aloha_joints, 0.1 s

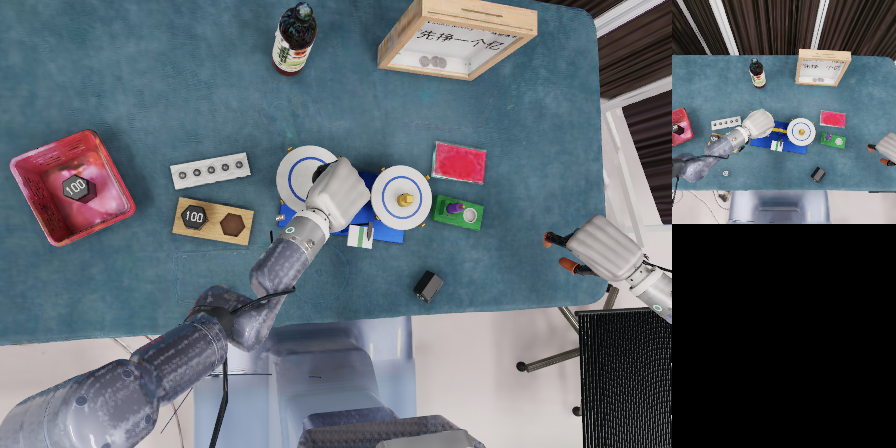R joints 55 -60 -53 -76 -88 91 16, 325 -375 152, -18 19 -97, 72 69 0, 34, tips -14 95 124, -27 129 139, -29 76 89, -43 78 74, -58 79 61. L joints -64 -73 -12 -99 45 31 51, 423 62 129, -10 -8 -99, 60 -80 0, 18, tips 4 97 116, 25 115 141, 23 80 76, 40 82 68, 57 81 60. Camera 350 246 894, 5 -25 -97, -3 -97 25
[-1.124, -1.268, -0.204, -1.727, 0.787, 0.549, 0.888, 0.18, 0.004, 0.097, 0.116, 0.025, 0.115, 0.141, 0.023, 0.080, 0.076, 0.040, 0.082, 0.068, 0.057, 0.081, 0.060, 0.956, -1.044, -0.930, -1.334, -1.541, 1.586, 0.282, 0.32, -0.014, 0.095, 0.124, -0.027, 0.129, 0.139, -0.029, 0.076, 0.089, -0.043, 0.078, 0.074, -0.058, 0.079, 0.061]

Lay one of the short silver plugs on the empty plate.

[-1.121, -1.319, -0.224, -1.635, 0.836, 0.494, 0.844, 0.00, 0.004, 0.097, 0.116, 0.025, 0.115, 0.141, 0.023, 0.080, 0.076, 0.040, 0.082, 0.068, 0.057, 0.081, 0.060, 0.956, -1.044, -0.930, -1.334, -1.541, 1.586, 0.282, 0.38, -0.013, 0.096, 0.123, -0.027, 0.129, 0.139, -0.029, 0.076, 0.089, -0.043, 0.078, 0.074, -0.058, 0.079, 0.061]
